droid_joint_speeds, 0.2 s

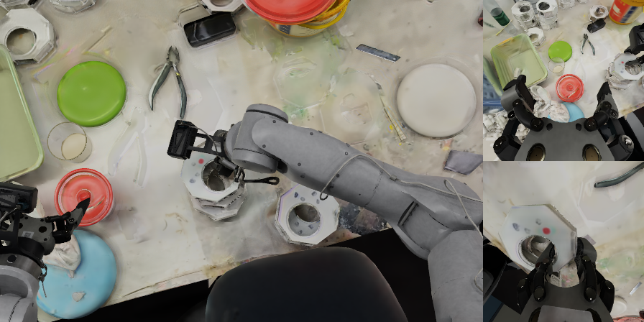R joints -32 -76 21 -81 -41 -7 75, 417 39 92, 12 29 -95, 92 -39 0, 40. L joints 108 -80 -123 -134 51 -31 -60, 362 342 250, 81 -22 -54, -28 -96 -3, 121. Camera 190 33 1286, 17 -3 -99, -15 -99 0

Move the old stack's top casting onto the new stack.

[0.04, 0.02, 0.04, -0.11, 0.05, 0.04, 0.11, 1.00, 0.00, 0.00, 0.00, 0.00, 0.00, 0.00, 0.00, 0.00]
